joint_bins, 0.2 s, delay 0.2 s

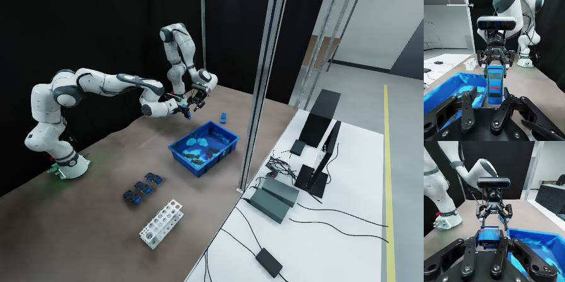R joints 40 28 21 -99 95 156 -120, 391 182 295, -1 90 -43, 100 1 -1, 50. L joints 18 -8 -29 -149 -89 110 139, 401 229 272, 2 -94 -35, -100 -2 1, 70. Camera 1220 -664 1020, -43 61 -67, 82 58 0

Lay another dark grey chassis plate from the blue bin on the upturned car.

129 125 128 125 127 132 181 29 125 152 118 157 153 160 84 180
